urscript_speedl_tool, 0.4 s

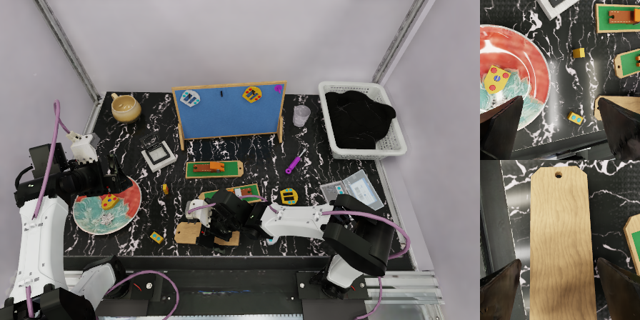R -73 845 271, -70 71 6, 11 1 99, 84. L -338 708 368, 26 71 65, 95 -31 -4, 84. Camera 889, 2 84 54, 100 -2 0

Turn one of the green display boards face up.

speedl(in_tool([0.001, 0.001, -0.002, -0.02, 0.02, 0.01]), a=5) # right
rq_move(0) # right
speedl(in_tool([0.000, 0.000, 0.000, 0.00, 0.00, 0.00]), a=5) # left
rq_move(0) # left
